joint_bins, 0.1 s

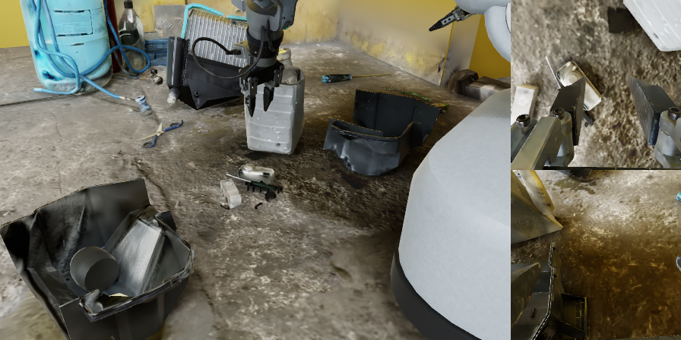R joints -129 58 68 112 39 -7 -25, 260 -460 287, 79 13 -60, 15 -99 -2, 101. L joints 10 -57 61 -94 -114 27 -50, 438 17 165, 25 -21 -94, -28 -95 14, 35. Camera -142 735 527, 55 -68 -48, -77 -64 0

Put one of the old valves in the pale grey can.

128 128 128 128 128 128 128 255 129 133 133 128 141 128 137 92
